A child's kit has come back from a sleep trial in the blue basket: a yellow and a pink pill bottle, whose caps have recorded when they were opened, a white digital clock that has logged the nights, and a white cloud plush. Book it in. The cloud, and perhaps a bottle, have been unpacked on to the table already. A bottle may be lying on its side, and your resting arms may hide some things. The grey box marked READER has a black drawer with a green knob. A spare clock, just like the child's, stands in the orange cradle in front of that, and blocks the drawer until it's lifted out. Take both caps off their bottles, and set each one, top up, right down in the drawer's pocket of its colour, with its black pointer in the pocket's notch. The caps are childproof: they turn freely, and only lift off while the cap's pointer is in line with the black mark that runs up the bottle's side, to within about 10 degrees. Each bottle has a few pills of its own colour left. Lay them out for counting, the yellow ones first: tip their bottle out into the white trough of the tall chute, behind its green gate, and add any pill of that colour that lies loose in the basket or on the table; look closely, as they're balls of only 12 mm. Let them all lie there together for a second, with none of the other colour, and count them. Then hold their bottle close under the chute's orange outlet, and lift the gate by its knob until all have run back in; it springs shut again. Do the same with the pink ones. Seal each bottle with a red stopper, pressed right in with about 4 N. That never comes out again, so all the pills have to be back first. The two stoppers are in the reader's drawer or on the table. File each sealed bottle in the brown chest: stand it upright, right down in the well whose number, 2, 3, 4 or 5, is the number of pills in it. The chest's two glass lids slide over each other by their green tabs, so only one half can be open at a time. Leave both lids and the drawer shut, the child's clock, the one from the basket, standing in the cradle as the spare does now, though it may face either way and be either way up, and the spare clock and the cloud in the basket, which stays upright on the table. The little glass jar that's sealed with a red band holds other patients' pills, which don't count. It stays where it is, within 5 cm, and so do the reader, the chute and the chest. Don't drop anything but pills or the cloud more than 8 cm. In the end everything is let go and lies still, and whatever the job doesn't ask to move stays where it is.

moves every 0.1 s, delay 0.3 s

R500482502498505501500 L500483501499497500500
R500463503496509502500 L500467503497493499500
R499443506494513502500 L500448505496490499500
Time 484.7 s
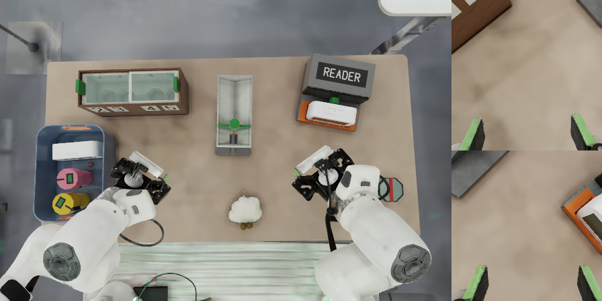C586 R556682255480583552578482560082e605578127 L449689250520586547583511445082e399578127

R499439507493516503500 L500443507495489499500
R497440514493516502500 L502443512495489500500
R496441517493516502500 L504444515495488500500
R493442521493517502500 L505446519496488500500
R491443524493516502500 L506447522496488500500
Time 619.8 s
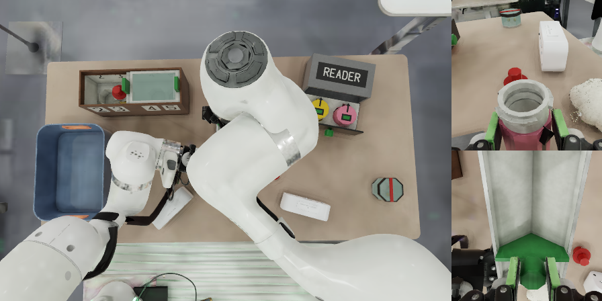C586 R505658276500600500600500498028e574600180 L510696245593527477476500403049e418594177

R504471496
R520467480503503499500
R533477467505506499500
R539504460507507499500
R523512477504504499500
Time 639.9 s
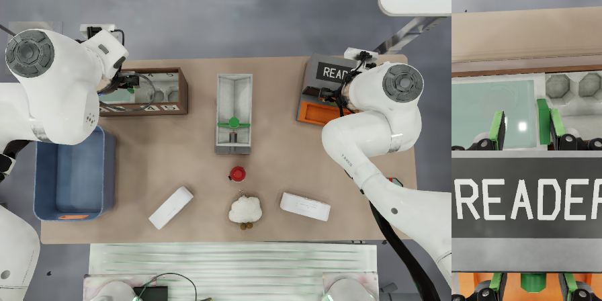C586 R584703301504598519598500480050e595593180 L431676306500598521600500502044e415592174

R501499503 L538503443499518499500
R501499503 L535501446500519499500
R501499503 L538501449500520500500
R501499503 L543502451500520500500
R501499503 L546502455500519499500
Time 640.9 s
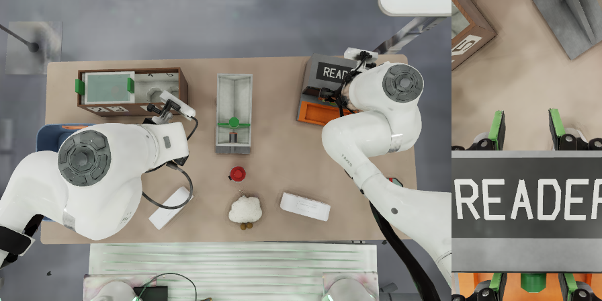C586 R584703301504598519598500480050e595593180 L469670263512598517582500443044e409580148

R501499503 L560503476501519499500
R501499503 L561504478501518498500
R501499503 L544515486500513499500
R501499503 L526526491500507499500
R501499503 L509518498
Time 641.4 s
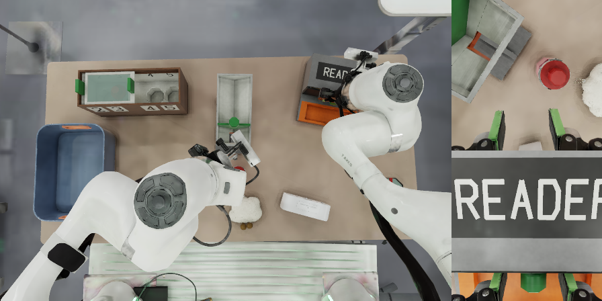C586 R584703301504598519598500480050e595593180 L499671248519597513555500417044e413581148

R501499503 L505503497
R501499503 L501495497
R501499503 L501499497
R501499503 L502501498
R501499503 L502500498
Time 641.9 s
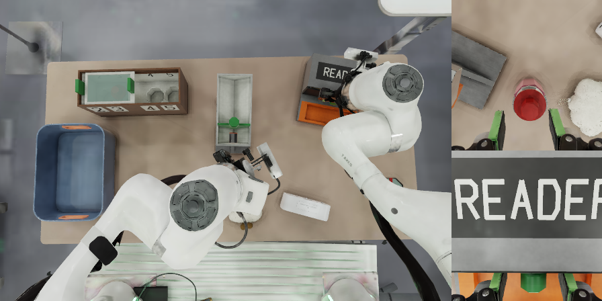C586 R584703301504598519598500480050e595593180 L509678246522597512547500412044e418582151

R501499503 L502500499
R501499503
R501499503
R501499503
R501499503
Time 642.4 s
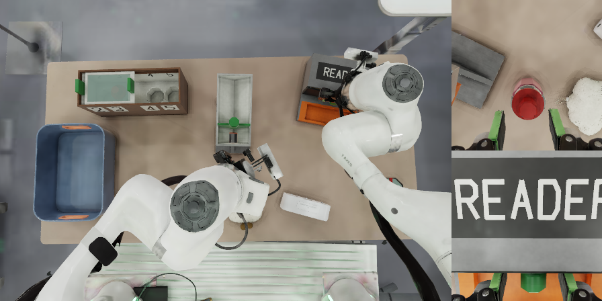C586 R584703301504598519598500480050e595593180 L509678245522597512547500412044e418582151

R501499503
R501499503 L500509499500501500500
R501499503 L500517499
R501499503 L501519500500502500500
R501499503 L501509501
R501499503 L500505500
R501499503 L500507500
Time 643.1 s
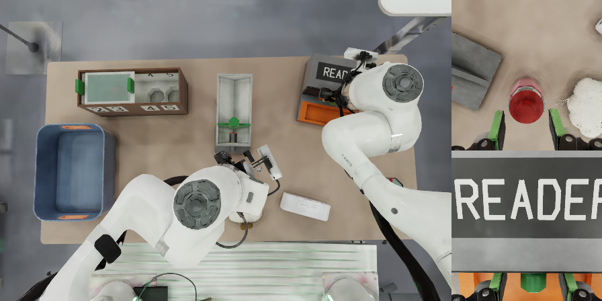C586 R584703301504598519598500480050e595593180 L509682245521597511546500411044e419583152

R501499503 L500510500
R501499503 L501509501
R501499503 L500507500
R501499503 L500507500
R501499503 L500507500
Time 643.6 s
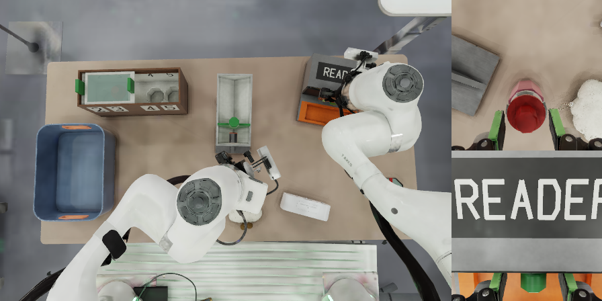C586 R584703301504598519598500480050e595593180 L509687245521597511545500411044e420583153

R501499503 L500504501500500500460
R501499503 L500502501500500500460
R501499503 L500500501501500500460
R501499503 L500501499500500500468
R501499503 L500502499500500500477
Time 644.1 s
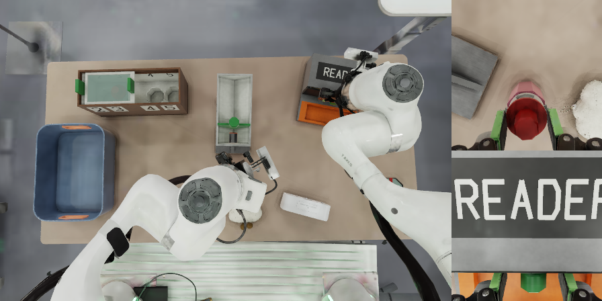C586 R584703301504598519598500480050e595593180 L509689245521597511545500411036e421584154

R501499503 L500502499500500500477
R501499503 L500502499500500500477
R501499503 L500502499
R501499503 L500502499
R501499503 L500502499
R499484496 L496484500500501500490
R497469490 L491466502501502500490
R484461474500503501500 L473450508501506500490
R473468460498505501500 L457449513502509501490
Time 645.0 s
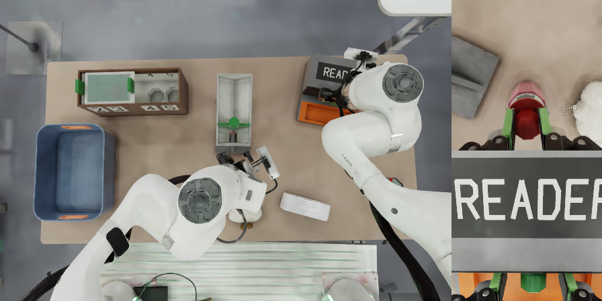C586 R584702301504598519598500480050e595592179 L509689245521597511545500411022e420583153

R462477456498506501505 L450456519502510501490
R461478457498507501505 L453457520502510500490
R461478456497507501508 L455461526502511500490
R461478455497507501500 L454463533502511501490
R460479456498507501507 L459470542502511501490
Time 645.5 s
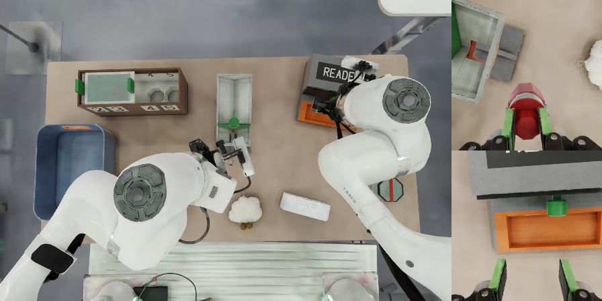C586 R570686286503598518596502473053e596585164 L491666251522597511533504406022e411580147

R460480457498507500500 L463474548502512500490
R457484458498507500506 L469484556502512500490
R455485460497507501500 L472489560502511501490
R453489463497508501505 L483496559501508501490
R452492464497508501500 L489501557501506500490
